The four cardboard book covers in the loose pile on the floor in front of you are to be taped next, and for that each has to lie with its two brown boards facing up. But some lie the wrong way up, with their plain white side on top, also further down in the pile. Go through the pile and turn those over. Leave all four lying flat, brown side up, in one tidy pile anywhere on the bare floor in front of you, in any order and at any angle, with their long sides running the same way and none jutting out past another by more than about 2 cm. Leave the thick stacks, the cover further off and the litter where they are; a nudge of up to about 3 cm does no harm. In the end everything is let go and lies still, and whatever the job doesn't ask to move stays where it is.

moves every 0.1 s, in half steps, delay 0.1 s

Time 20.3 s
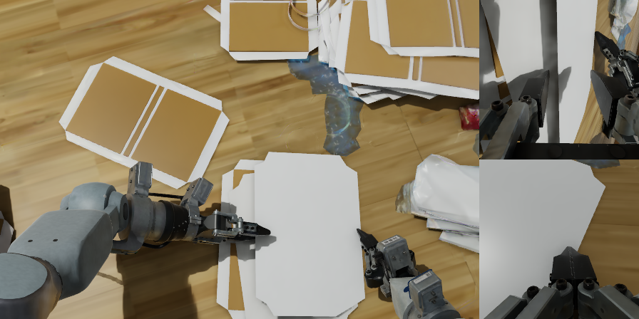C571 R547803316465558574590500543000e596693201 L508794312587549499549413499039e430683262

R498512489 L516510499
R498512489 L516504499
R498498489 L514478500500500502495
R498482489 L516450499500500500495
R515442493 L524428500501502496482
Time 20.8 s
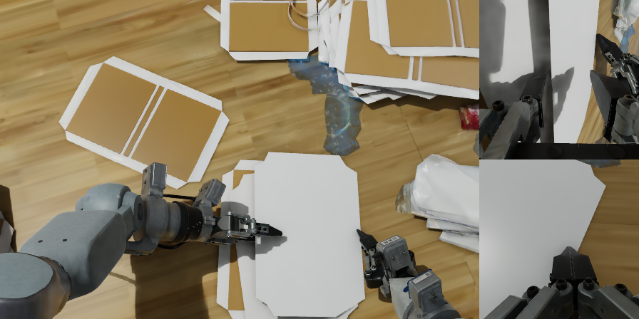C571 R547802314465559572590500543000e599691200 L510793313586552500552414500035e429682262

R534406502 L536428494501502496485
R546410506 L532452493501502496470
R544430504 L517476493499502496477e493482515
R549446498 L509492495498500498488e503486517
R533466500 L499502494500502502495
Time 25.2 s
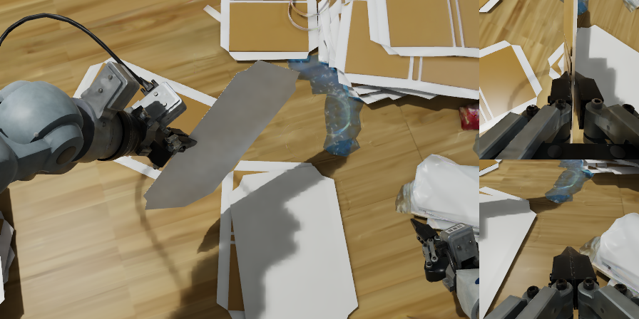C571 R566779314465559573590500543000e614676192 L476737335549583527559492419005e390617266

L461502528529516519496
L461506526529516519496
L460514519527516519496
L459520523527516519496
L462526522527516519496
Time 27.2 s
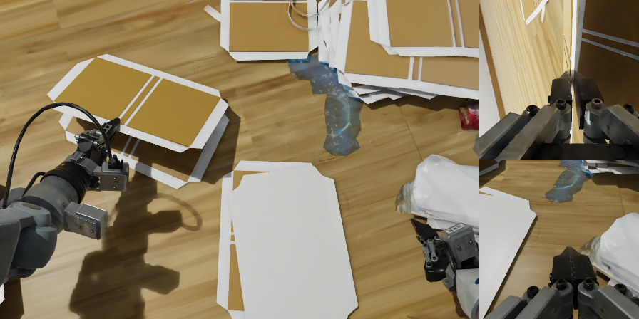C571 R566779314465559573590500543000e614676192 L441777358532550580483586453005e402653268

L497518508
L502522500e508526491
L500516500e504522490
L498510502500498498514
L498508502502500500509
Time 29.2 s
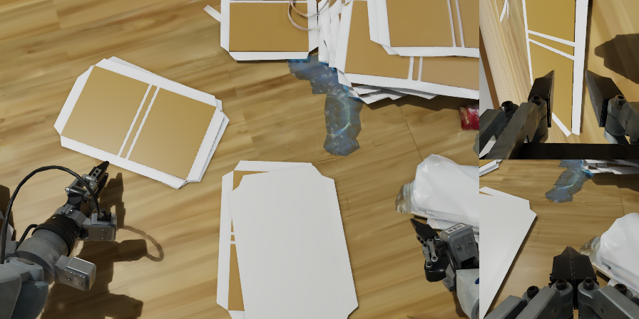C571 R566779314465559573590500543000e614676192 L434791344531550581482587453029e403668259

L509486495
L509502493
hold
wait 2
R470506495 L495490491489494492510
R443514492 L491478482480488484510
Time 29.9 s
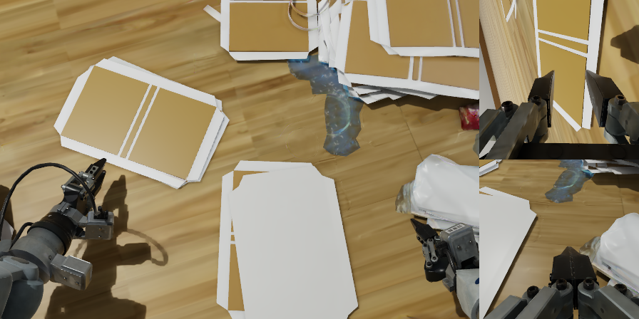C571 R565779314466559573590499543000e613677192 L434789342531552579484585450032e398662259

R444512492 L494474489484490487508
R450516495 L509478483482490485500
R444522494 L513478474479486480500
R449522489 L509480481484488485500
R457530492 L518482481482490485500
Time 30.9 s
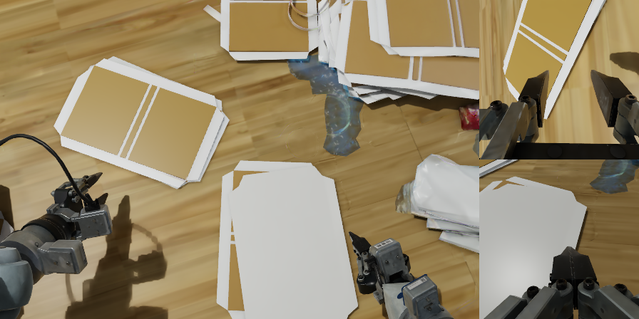C571 R540793311465558573590500543000e599689194 L438782331531570564519562424039e387647255

R499542496 L525488486483488483500
R504534501 L532494477475484479500
R502530498 L538490478474482477500
R503524496 L540490479474482477500
R502518498 L538492480474484477500
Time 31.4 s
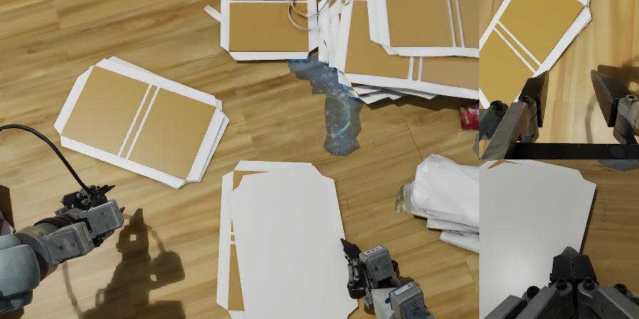C571 R540801311465559573590500543000e595693197 L445781325535577553540539417039e384645253

R502516498 L538494480474484477500
R500516498 L538496482475482479500e496510487
R502518498 L538498480475482479500e496514487
R503514496 L541500477474482477500
R503514492 L538502480474482477500
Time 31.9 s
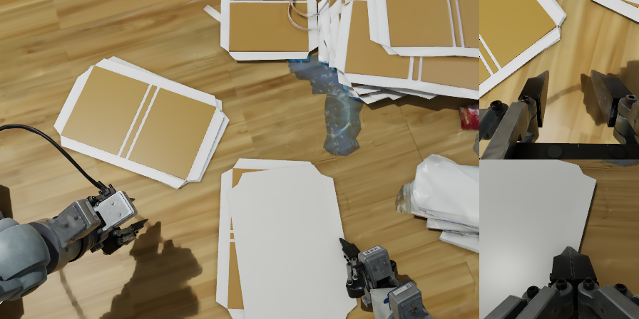C571 R539803312465558574590500543000e594694199 L455780318544581540558509419039e384646251

R504514490 L535504484474482477500
R504514490 L538504482473484479500
R504512490 L535504484473484479500
R504512490 L539504484473482479500
R504514490 L535508486473482479500
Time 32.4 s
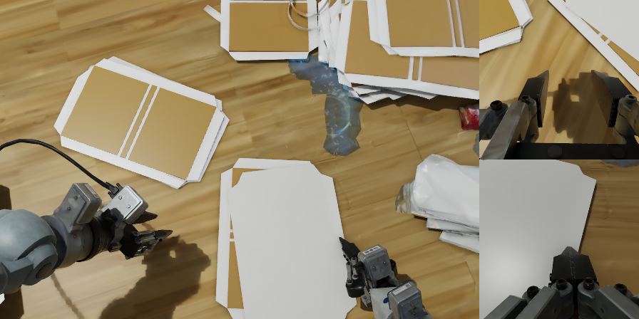C571 R539803312465558574590500543000e593694199 L464781313554579527569476431039e385650251

R504512490 L537508484474484477500
R504512490 L535510486473482479500e512534492
R504514490 L535510486473482479500e512536490
R504514490 L539508486473482479500
R504512490 L535512488473482479500
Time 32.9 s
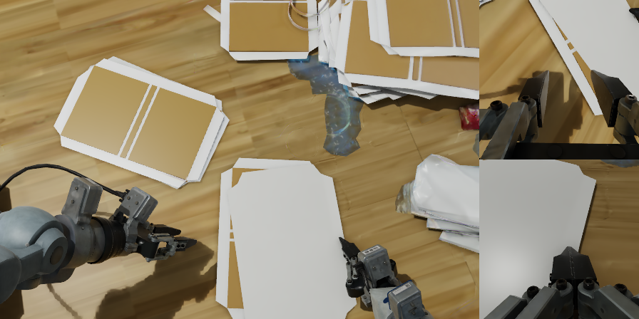C571 R539803312465558574590500543000e593694199 L475783308566573517570447452039e389658251

R506512491 L537512488473482479500
R506514491 L533516487473482479500
R504514490 L535514488473482479500
R506512491 L533518487471482479500
R506512489e509498506 L532518489471482479500
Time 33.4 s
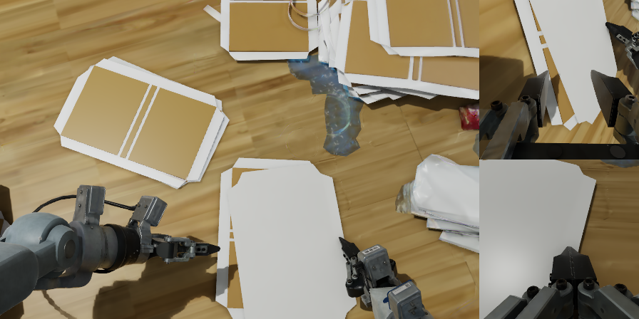C571 R539803312465558574590500543000e594694199 L485786304578561511562424480039e396667251

R506514489 L530522493473482481500e535548488
R504514489 L529526495473480481500e541552489
R506512491 L529528499473480479500
R506512489 L512522500486490487500
R506514489 L499524504496496499500
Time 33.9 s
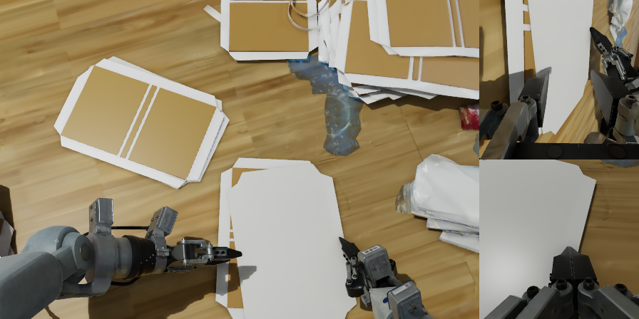C571 R539803312465558574590500543000e594694200 L493790301586549510549413505039e405677250

R506512491 L501524506
R506512491 L510520504
R506514489 L506516501
R506514489 L500516502
R504512489 L502516500
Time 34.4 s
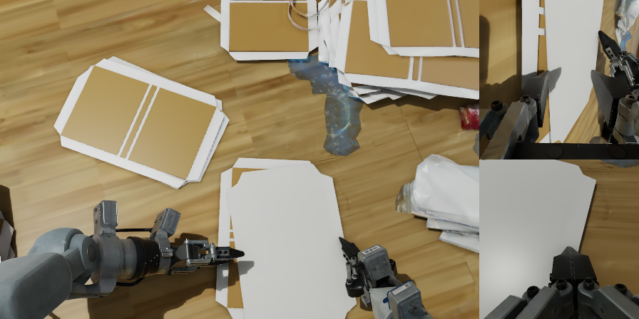C571 R539803312465558574590500543000e594694200 L494795303586550510550413506039e410681250

R506512489 L502516498
R506514491 L500516498
R506514491 L498514498
R506514489 L498510498e510500510
R506514489 L498506498e505496509
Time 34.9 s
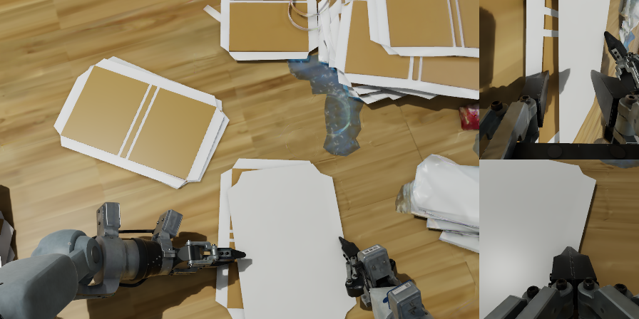C571 R539802312465557574590500543000e594694200 L494798303586550511549413507039e413683251

R506514489
R506514489
R506514489
R506514489
R506514489
R506514489
R506514489 L512500502
R506514489 L525496506
R506514489 L534496506
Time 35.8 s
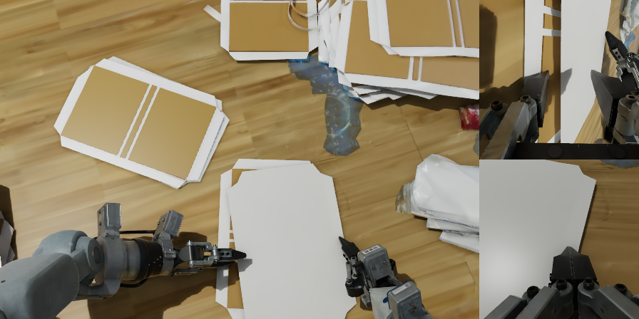C571 R539802312465557574590500543000e594694200 L496798303586551510550414506039e414682252

R506514489 L536496502
R506514489 L532494503
R506514489 L530492505
R506498489 L525472508500500498494
R506484489 L525452510501500496494
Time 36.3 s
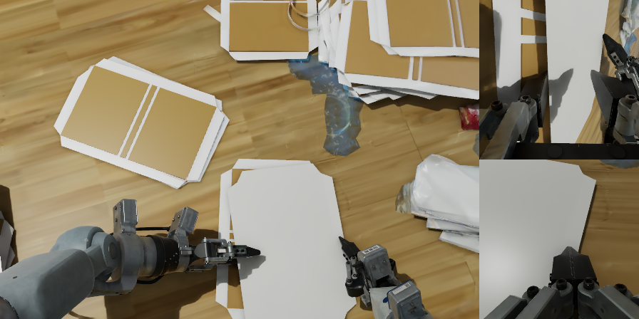C571 R539802312465558573590500543000e596692199 L502797304585552510551414506038e413681253

R521444494 L526426513501498496482
R540408505 L531414507501500496485
R553410511 L532432503501502494470
R549432510 L526464502501502496477
R552446507 L512486500500500498488
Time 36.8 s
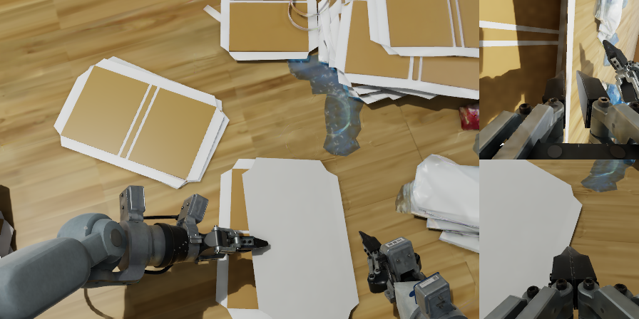C571 R548786312465559573590500543000e606684194 L507783306586550510550413506005e406675254

R534466504 L502494500500500500495
R536474504 L500498500500500500495e500490510
R546474502 Le500490512
R542480503
R516492501 L494480499
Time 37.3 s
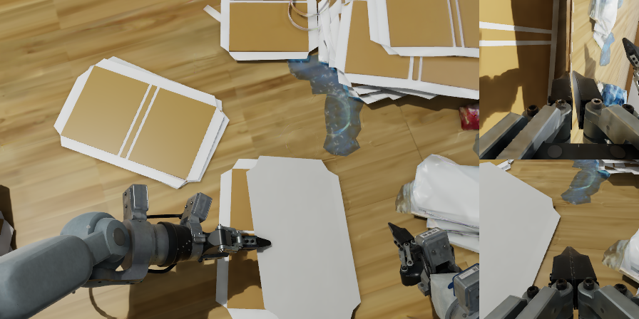C571 R558779313465559573590500543000e612678193 L507782306586550510549413506004e405673255

L492466499
L494468499
L506464501
L506464501
L503466505
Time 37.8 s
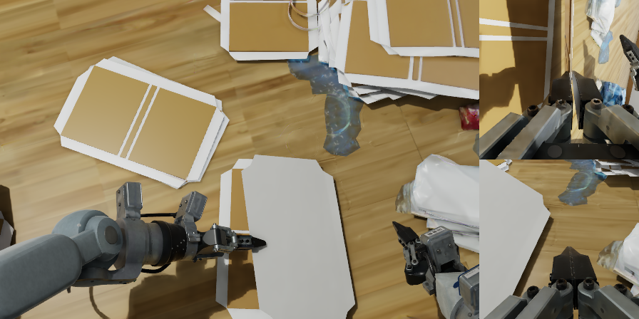C571 R558778313465559573590500543000e613677193 L505777305585551510551414506004e401670254

L506470503
L506474501
L506476501
L506476501e494480513
L504476503e494478513
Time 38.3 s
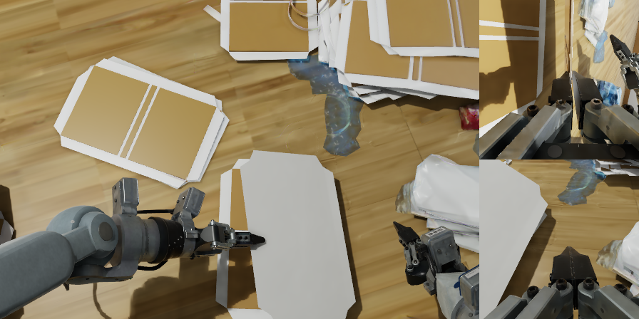C571 R558778313465559573590500543000e613677193 L505772305585551510550414506004e398667253

L502482500
L504490499
L506494499
L504494501
L504494501
L504494501
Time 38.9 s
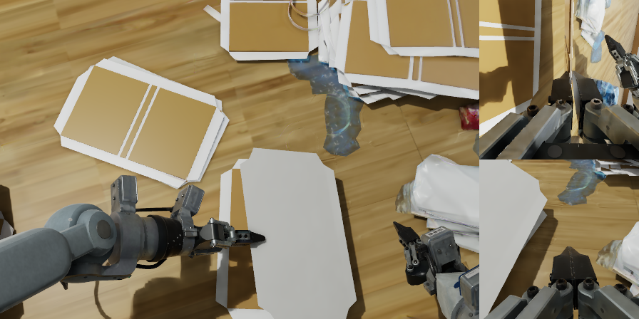C571 R559778313465559573590500543000e613677193 L504771305586551510550414506004e397665255

L504494501
L504496501
hold
hold
hold
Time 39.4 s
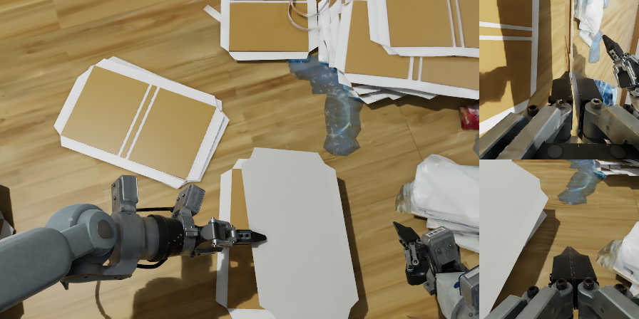C571 R559778313465559573590500543000e613677193 L505770305586550510550413506004e396663255

hold
L486476512513506508496
L472450523523514518496
L466432535529518519496
L470432531529520519496
L467440527529518521496
L464440530529518519496
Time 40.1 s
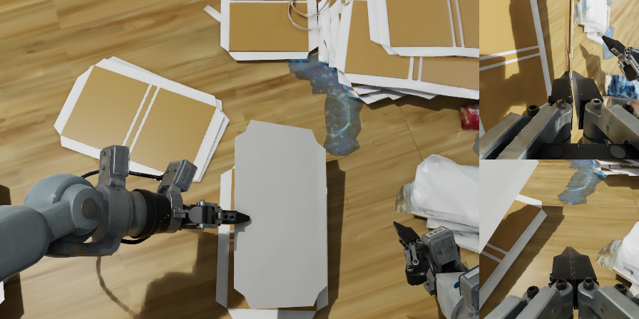C571 R559778313465559573590500543000e613677193 L496757313577563512563426478004e389651256

L465444528529518519496
L464448530529518521496
L464450530529518521496
L462452532529518521496
L460460532529518521496
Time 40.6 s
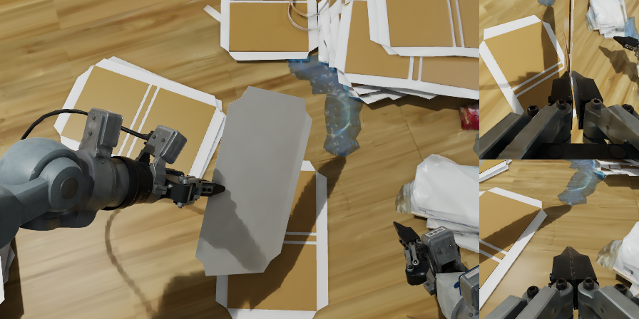C571 R559778313465559573590500543000e613677193 L487744321567572518569449450004e384638255

L462464532529518521496
L462470532527518521496
L460472534527516521496
L460480534529516521496
L460484532529518521496
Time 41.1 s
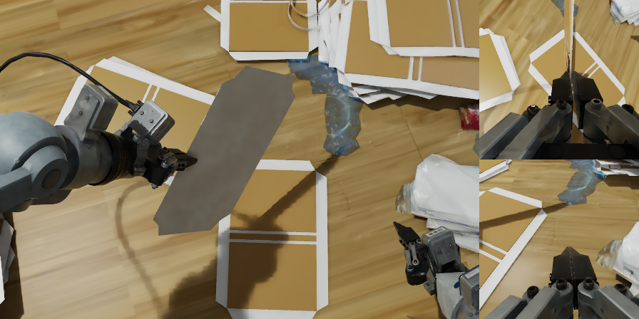C571 R559778313465559573590500543000e613677193 L477737329555579528566478428004e381629254

L460490530529518521496
L460494534529516521496e492494488
L460504530527516521496e493500491
L462506530527516519496
L462514530529516521496
